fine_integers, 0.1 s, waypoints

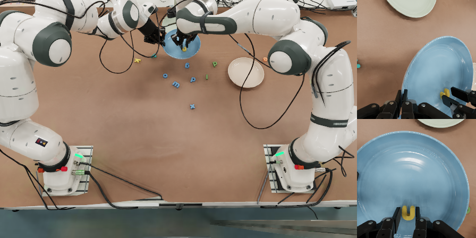R 551 -27 155, 0 0 -100, 34 -94 0, 28. L 574 82 145, 0 -52 -85, -1 -85 52, 6. Camera -264 29 1087, 40 -2 -92, -2 -100 1
55088,-2714,15526,30942,5420,29,2764,57434,8197,14516,25924,-96,4,555

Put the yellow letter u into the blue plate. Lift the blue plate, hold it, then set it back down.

55008,-2735,15993,30964,5392,21,4631,57281,8273,14444,25931,-156,-59,44
